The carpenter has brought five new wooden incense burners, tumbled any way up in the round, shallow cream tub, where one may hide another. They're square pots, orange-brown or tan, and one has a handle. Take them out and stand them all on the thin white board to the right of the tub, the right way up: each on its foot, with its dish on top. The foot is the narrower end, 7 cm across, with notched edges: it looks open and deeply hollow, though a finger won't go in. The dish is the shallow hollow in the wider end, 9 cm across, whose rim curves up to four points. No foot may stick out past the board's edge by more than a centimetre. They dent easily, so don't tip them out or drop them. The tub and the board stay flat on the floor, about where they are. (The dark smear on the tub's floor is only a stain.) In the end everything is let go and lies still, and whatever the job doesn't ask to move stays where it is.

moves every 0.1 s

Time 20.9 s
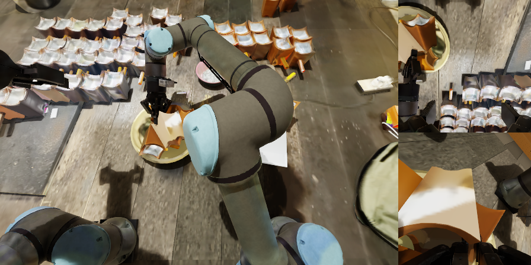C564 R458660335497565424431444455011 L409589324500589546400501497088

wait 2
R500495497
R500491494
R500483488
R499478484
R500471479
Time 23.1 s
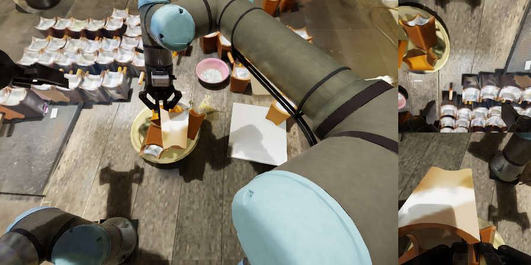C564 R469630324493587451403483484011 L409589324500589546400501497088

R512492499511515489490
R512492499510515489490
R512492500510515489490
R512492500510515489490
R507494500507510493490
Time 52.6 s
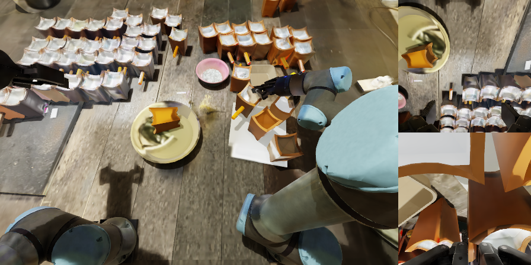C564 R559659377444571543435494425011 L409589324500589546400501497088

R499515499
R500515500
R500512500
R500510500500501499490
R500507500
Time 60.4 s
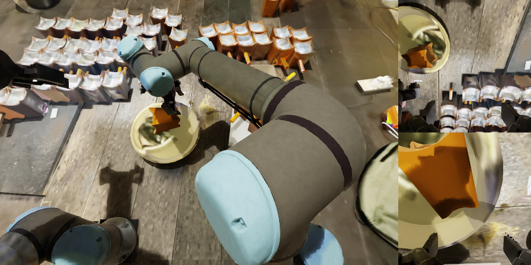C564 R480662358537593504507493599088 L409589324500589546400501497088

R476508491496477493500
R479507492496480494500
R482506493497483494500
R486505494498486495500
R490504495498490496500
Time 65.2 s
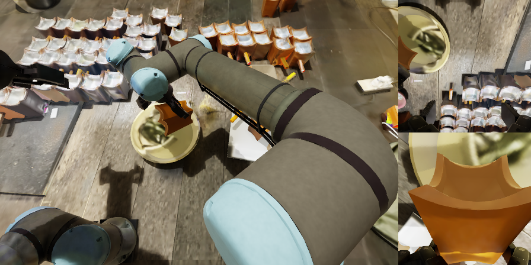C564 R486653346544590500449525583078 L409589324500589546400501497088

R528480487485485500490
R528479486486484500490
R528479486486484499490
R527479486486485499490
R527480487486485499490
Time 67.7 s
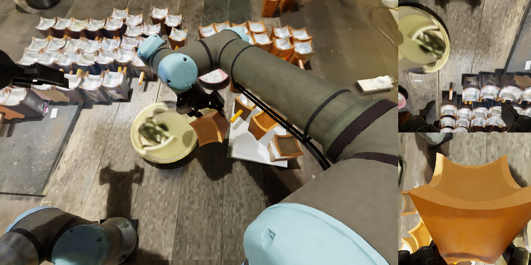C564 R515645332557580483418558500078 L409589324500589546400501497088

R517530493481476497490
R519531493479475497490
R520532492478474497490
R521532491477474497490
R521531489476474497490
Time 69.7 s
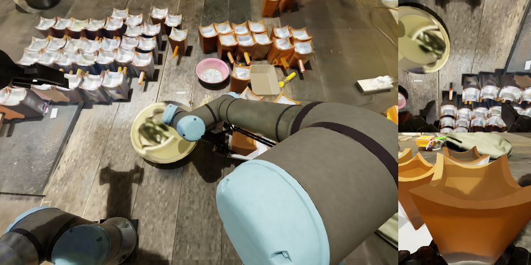C564 R541677319583554486483500401078 L409589324500589546400501497088

hold
R500505500
R500509500
R500513499
R500513499
R501511499499501499490
R501509499
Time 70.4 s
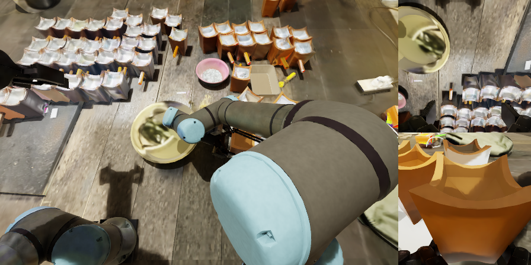C564 R541682319583554485483499401078 L409589324500589546400501497088

R501507499
R500506500
R500504500
R500503499
R500501500500500500514
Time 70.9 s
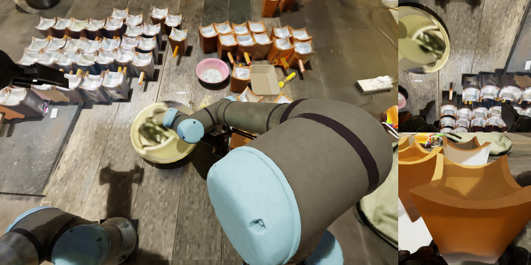C564 R541683319583554485483499402078 L409589324500589546400501497088

R501501500500500500511
R501501499500500500511
R501501499500500500509
hold
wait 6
R494496501
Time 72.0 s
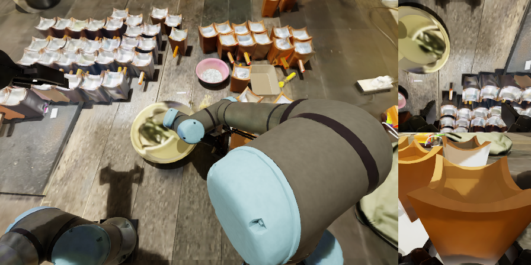C564 R541684319583554485483499402088 L409589324500589546400501497088

R488492502
R479485504
R475482505
R477471504
R481462503
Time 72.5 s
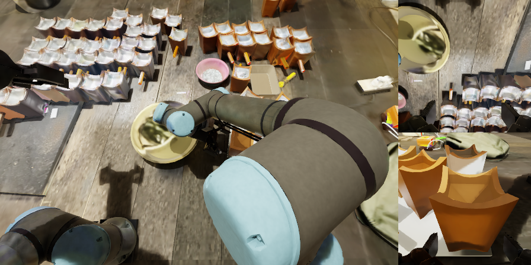C564 R532675321583554485483499402088 L409589324500589546400501497088

R486452502
R487449503
R491456502
R492464501
R495481500
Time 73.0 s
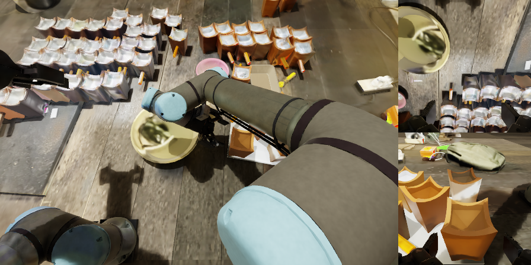C564 R528658321583554485483499402088 L409589324500589546400501497088

R497491500
hold
hold
hold
hold
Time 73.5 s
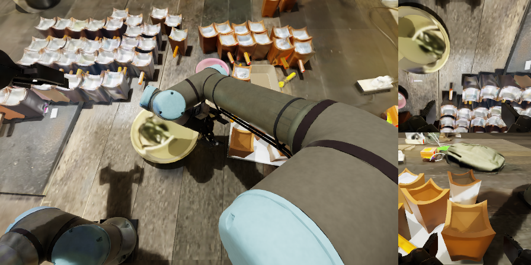C564 R528656321583554485483499402088 L409589324500589546400501497088

hold
hold
hold
hold
hold
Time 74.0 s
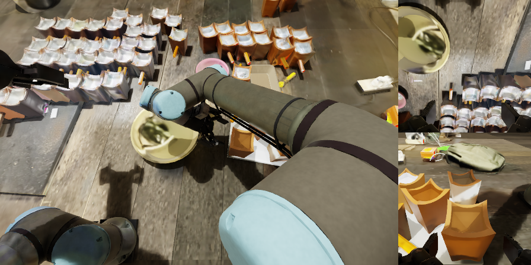C564 R528655321583554485483499402088 L409589324500589546400501497088

hold
hold
hold
hold
hold
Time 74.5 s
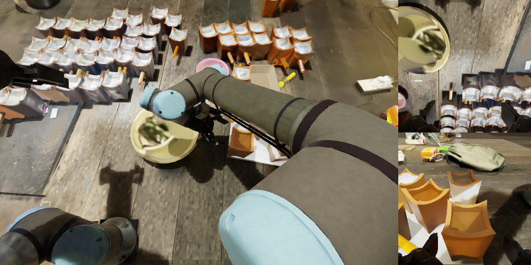C564 R528655321583554485483499401088 L409589324500589546400501497088

done
